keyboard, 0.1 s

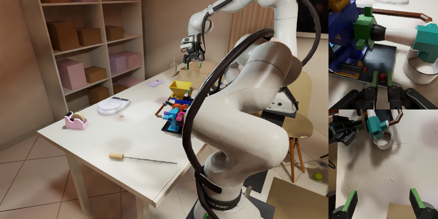R 196 436 1380, -3 85 -53, -80 29 52, 86. L 186 584 1111, -86 49 9, 10 -1 99, 13. Camera 642, 0 48 88, 100 1 0

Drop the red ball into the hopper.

L> r22 l2 x13
